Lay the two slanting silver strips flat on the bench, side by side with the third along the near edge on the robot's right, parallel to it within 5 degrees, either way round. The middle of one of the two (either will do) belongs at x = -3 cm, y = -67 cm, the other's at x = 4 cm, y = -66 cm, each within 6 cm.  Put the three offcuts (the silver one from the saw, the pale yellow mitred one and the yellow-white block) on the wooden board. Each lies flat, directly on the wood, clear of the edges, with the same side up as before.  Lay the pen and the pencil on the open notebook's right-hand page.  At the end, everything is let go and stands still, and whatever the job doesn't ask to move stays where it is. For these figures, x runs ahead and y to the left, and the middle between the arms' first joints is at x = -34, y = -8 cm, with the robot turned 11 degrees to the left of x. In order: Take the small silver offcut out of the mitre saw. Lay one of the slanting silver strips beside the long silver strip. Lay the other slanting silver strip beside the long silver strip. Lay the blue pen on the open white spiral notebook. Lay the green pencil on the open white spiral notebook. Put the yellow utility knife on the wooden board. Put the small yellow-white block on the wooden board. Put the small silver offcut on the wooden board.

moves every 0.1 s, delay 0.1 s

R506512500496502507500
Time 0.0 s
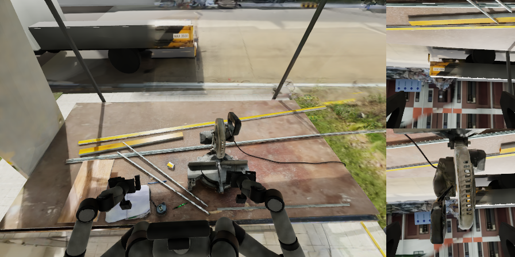C547 R552694353498560580400495502090e587710257 L419694348495560580400503492089e391710250

R513523501492503513500
R518529501490504517500
R519528501491504518500e494517498
R518529501492503518500e493520501
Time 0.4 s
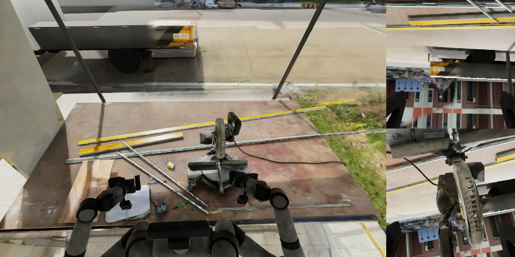C547 R556703354489569572402479506090e586711256 L419694348495560580400503492089e391710250

R519525501493503516500
R519526503493502515500
R516532505493501515500
R511524503495501511500e496515507
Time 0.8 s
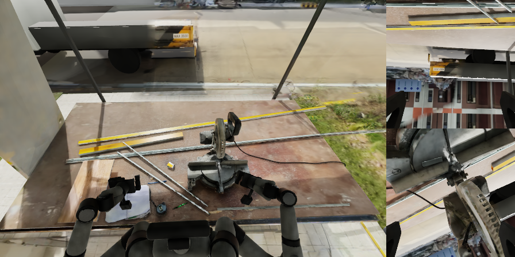C547 R563715355475573564410459512090e585717256 L419694348495560580400503492089e391710250

R509522507496500508500e497516512
R510522514497500506500
R511528516496500507500
R506516509498500504500
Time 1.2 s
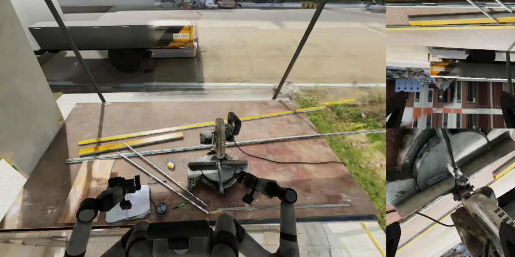C547 R567726359467575557415449517090e584721260 L419694348495560580400503492089e391710250

R503515513498500500500
R500520520498499497500
R499527524496499497500
R501511517
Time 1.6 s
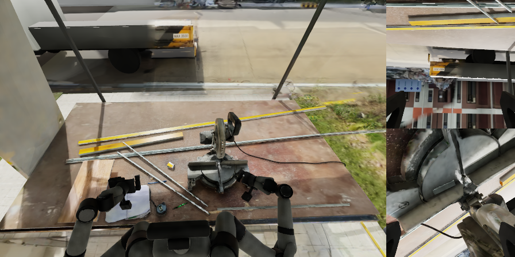C547 R567736365467578553415451519090e585722265 L419694348495560580400503492089e391710250

R499508519500500495500
R497515526499500491500
R493520529498499489500
R491514530499499487500
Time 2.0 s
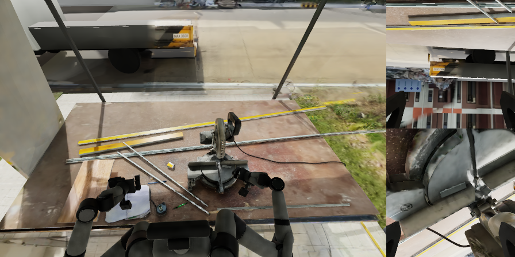C547 R567744374474582551411460521090e588721272 L419694348495560580400503492089e391710250

R491513531500499486500
R492511527500498488500
R492510527500498488500
R493512530500499486500
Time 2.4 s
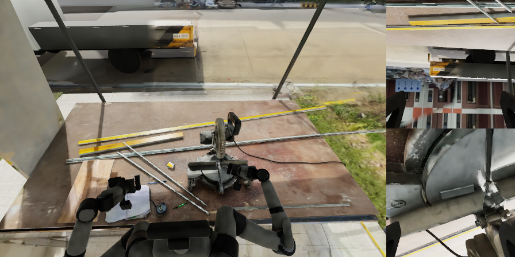C547 R564751385489587549405477520090e591714282 L419694348495560580400503492089e391710250

R492511527501498487500
R496507526502498490500
R497506523502499493500
R499504521502500495500
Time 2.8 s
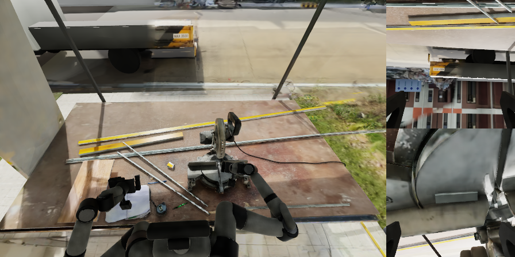C547 R560758393502588547402493517090e593705293 L419694348495560580400503492089e391710250

R499502519502501496500
R498505514501500497500
R498506510500499497500
R498505507
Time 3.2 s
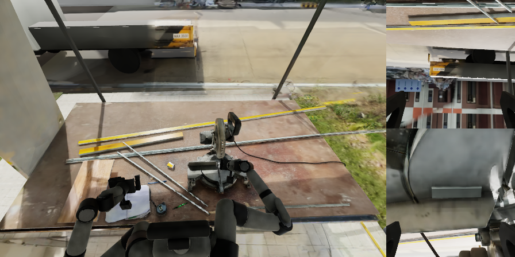C547 R560760400507587549401499517090e591706298 L419694348495560580400503492089e391710250

R498505505
R500506505
R500509503
R499508503
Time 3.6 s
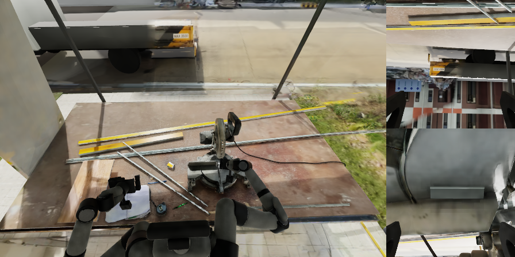C547 R560762402509587549401500517090e589709300 L419694348495560580400503492089e391710250

R499505502
R497503501
R498502500
R498502500
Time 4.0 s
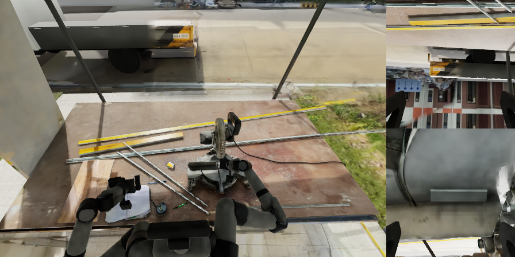C547 R560764403509587549402501517090e588710301 L419694348495560580400503492089e391710250

R498502500
R498502499
R498501499
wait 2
R499509503498499500500
R498515505496498501500
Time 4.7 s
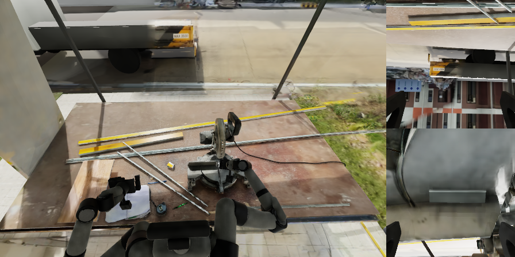C547 R560764403509587549401501517090e588710301 L419694348495560580400503492089e391710250

R498515506496498501500
R499509507498498501500
R500506506498498501500
R500505503
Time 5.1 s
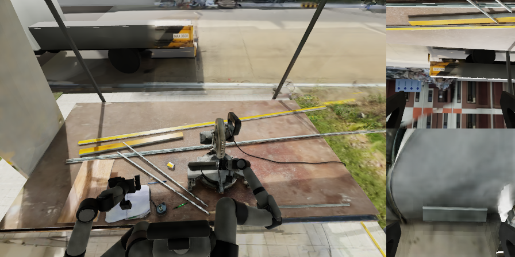C547 R559771404506590543401500513090e585713305 L419694348495560580400503492089e391710250

R500504504
R500505504
R500507503
R500505502
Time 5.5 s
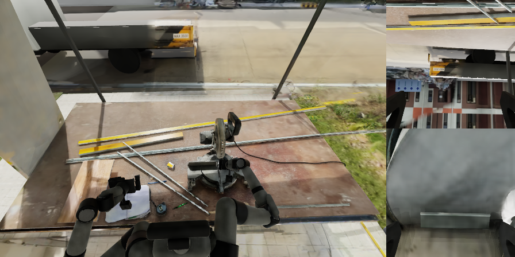C547 R559773406506590543401500513090e583714307 L419694348495560580400503492089e391710250

R500503502
R501503502
R500502501
hold
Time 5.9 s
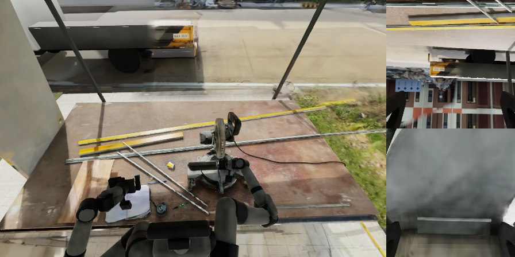C547 R559774406506590543401500513090e582715307 L419694348495560580400503492089e391710250

hold
hold
R501500500500500500494
R501500500500500500494
R501500500500500500488
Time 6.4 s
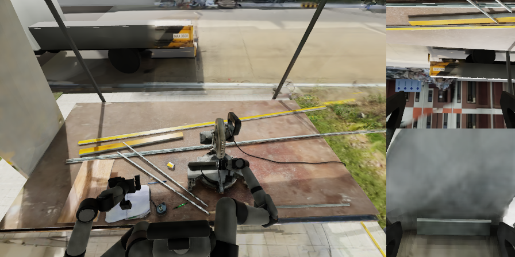C547 R559774406506590543401500513085e582715307 L419694348495560580400503492089e391710250

R501500500500500500488
R501500500500500500488
R501500500500500500488
R501500500500500499488
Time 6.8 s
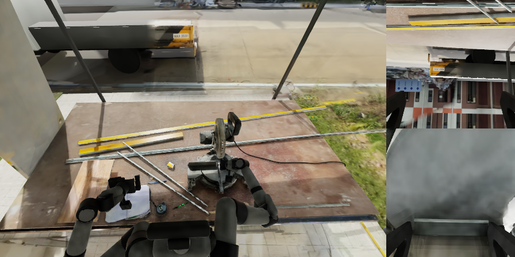C547 R559774406505590543401500512065e582715307 L419694348495560580400503492089e391710250

R501500500500500499488
R500501500500500500488
R500501500500500500488
R500500500500500500488
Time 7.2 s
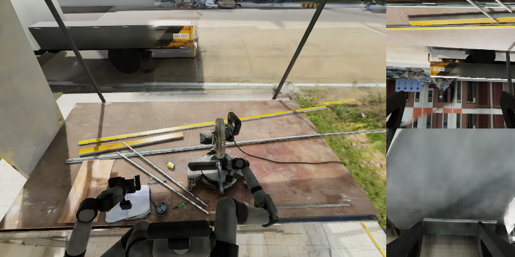C547 R560774407506590543401500512046e582715307 L419694348495560580400503492089e391710250

R500500500500500500488
R499500500500500500488
R500500501500500500488
R500500501500500500488
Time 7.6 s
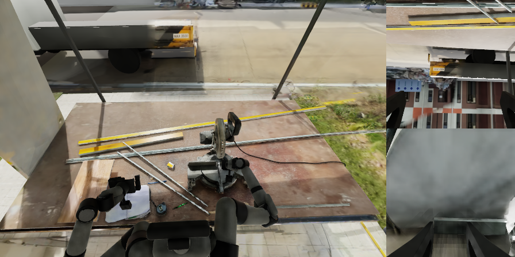C547 R560774407506590543401500512028e582715307 L419694348495560580400503492089e391710250

R500501500500500500488
R499501499500500500488
R499500499500500500491
R499500500500500500493
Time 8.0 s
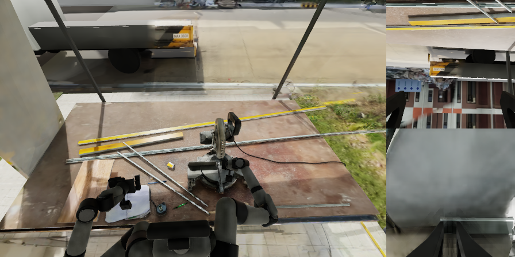C547 R560774407506590544401501512008e582715308 L419694348495560580400503492089e391710250

R500501500500500500495
hold
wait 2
R494481487499500500504
R489463474497499501500
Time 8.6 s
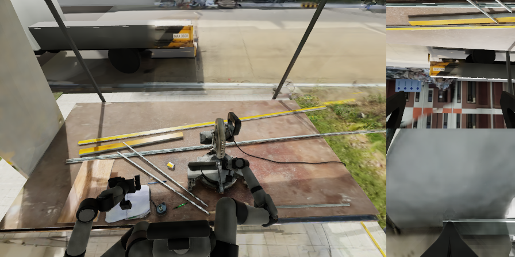C547 R558773405505590543401500512000e583714307 L419694348495560580400503492089e391710250

R486468472495497499500
R487485475493497498500
R478495474491497500500
R483497482494498500500
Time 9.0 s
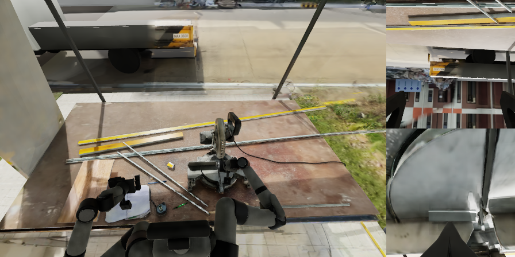C547 R551765394502594534400499509000e588708304 L419694348495560580400503492089e391710250

R486495486495498499500
R481496482493497499500
R473498477492496500500
R483497486495498500500
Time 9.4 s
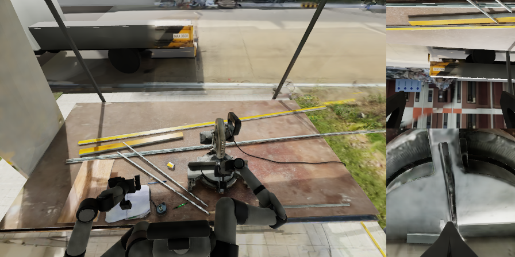C547 R542765385500597524400499504000e588706304 L419694348495560580400503492089e391710250

R483498487495498500500
R478500483493497500500
R472501478491496500500
R479498487494497500500
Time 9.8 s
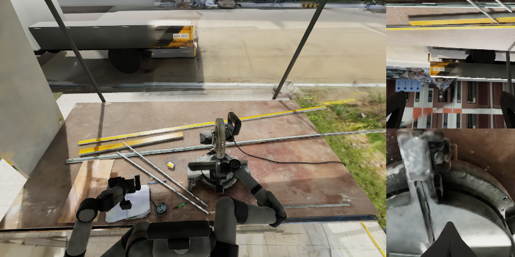C547 R534767376500599513400500500000e587705306 L419694348495560580400503492089e391710250

R480498489495498500500e497491510
R476500484493498500500e496489512
R472501481492497500500
R483499491495498499500
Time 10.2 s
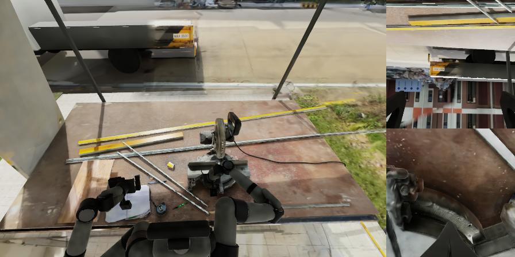C547 R524768368500600502400500494000e585704310 L419694348495560580400503492089e391710250

R481500490495499500500
R476502486494500499500e492492513
R468503482493499500500e490492516
R480499493497499500500
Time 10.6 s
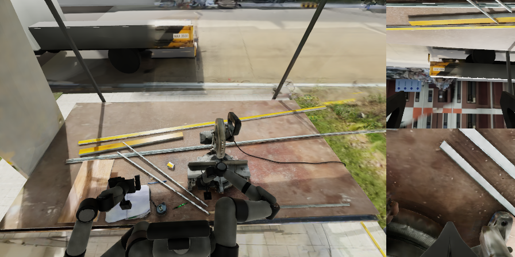C547 R514770360501600492400501491000e582704313 L419694348495560580400503492089e391710250

R479498497498501500500
R473502490496502499500
R465503485495502500500e486500515
R476501491497502501500e490490514
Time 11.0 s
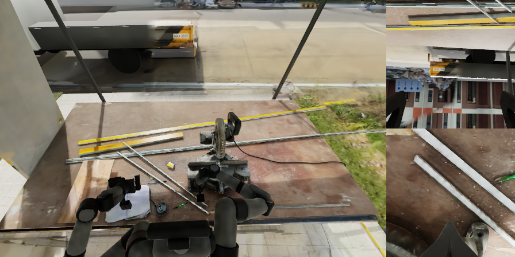C547 R504771355502599486400501492000e577706317 L419694348495560580400503492089e391710250

R477499500500504500500
R471499503501507500500
R462503494500506501500
R474503494500504500500e488497512
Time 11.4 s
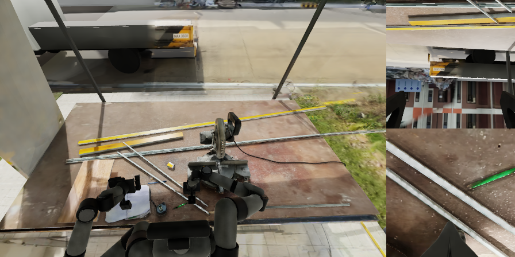C547 R493771353500599485400500499000e572706322 L419694348495560580400503492089e391710250

R475502500503507499500e487493513
R470498511507512499500
R465498510507512500500
R465500507507512499500
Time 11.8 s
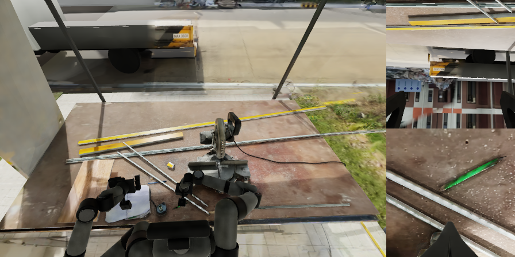C547 R482773352500599490401501511000e566707326 L419694348495560580400503492089e391710250

R466501511509515498500e475500516
R468499514511516498500e472494519
R471497521513516497500
R471497523512517496500
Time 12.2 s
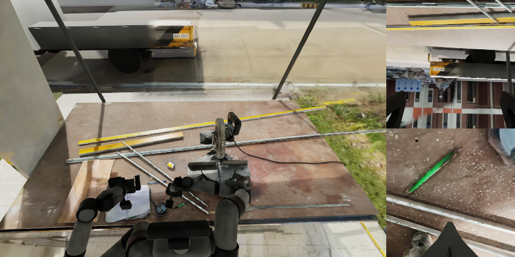C547 R468774355502600502405501532000e555710331 L419694348495560580400503492089e391710250

R471501515510516495500
R470503514510516494500e453493518
R470504515510516494500e448488517
R470506519510515493500
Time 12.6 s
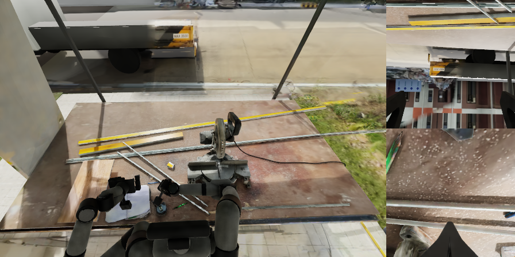C547 R458776361512598516416501554000e539711335 L419694348495560580400503492089e391710250

R470510519510515494500
R481509508505509496500
R489515499501504499500e477494501
R497520501e484493501
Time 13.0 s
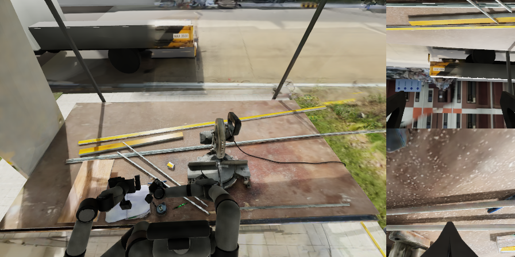C547 R448781366522595523426501567000e521711336 L419694348495560580400503492089e391710250

R499521505502502499500
R497515504
R496514500
R498512501501501500500e489497499
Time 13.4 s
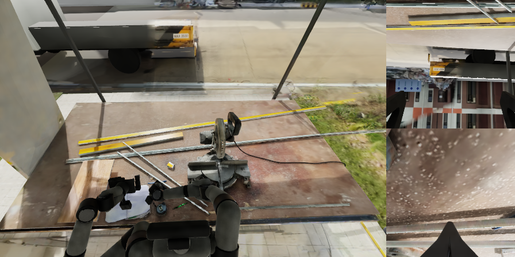C547 R448788367523594524428501569000e516711336 L419694348495560580400503492089e391710250

R499510501e489493501
R498503503
R498501505
R500505503
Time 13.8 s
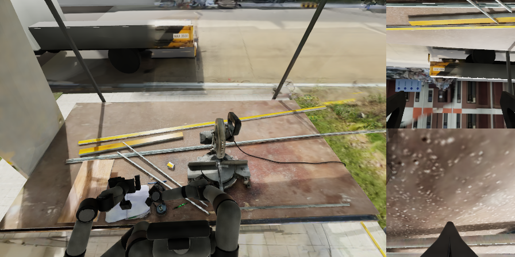C547 R447792367524594524428501569000e514710335 L419694348495560580400503492089e391710250

R501507503
R500507501e494497500
R499504501e494494501
R500500503
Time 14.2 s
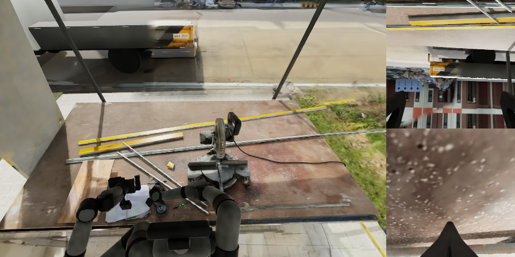C547 R447795366524594523428501569000e513711335 L419694348495560580400503492089e391710250

R500497505
R501499503
R501499503
R501499503
R501499502
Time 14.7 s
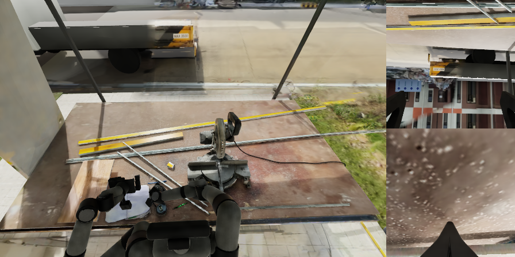C547 R447795367524594524428501569000e512710335 L419694348495560580400503492089e391710250

hold
hold
hold
R501476500500500499540
R502452500500500499540
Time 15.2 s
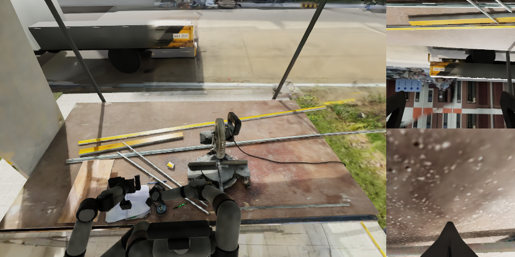C547 R447793367524594524428500570006e513708336 L419694348495560580400503492089e391710250

R517445501501495499540
R534452502502492498540
R549472504502492495536e540457508
R547483504503493495520e534462503
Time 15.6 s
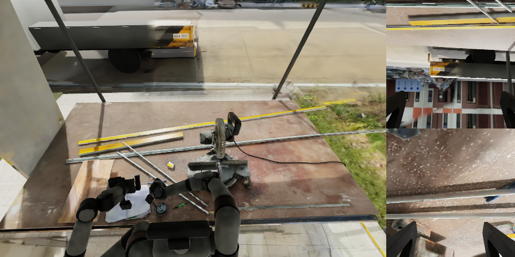C547 R453773366521594528423499563067e522695341 L419694348495560580400503492089e391710250

R540485502503491496505
R525489500501493498500
R528493501502494498500
R533493499502491498500
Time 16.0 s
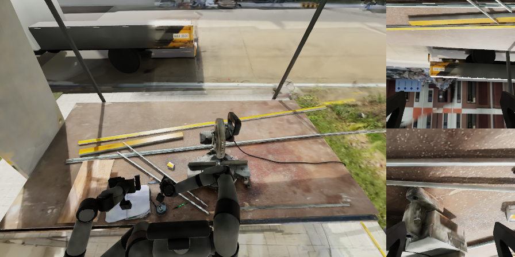C547 R466768368522592533417499556079e534683341 L419694348495560580400503492089e391710250

R539492498502490497500
R529493502502494498500e522480492
R528494501502494498500
R532493500502492498500
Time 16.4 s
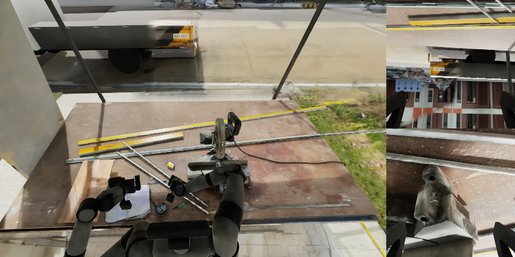C547 R479765369520590538412500547079e545676338 L419694348495560580400503492089e391710250

R539493501502491498500
R531495504502495498500
R528495504501495499500
R529495504501493499500
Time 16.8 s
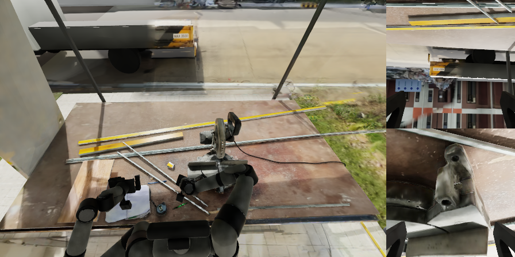C547 R491763370518589543408500539079e555668333 L419694348495560580400503492089e391710250

R539495506502494498500
R529496505501496498500e522493482
R526496505501495499500e521495482
R530497507500495500500
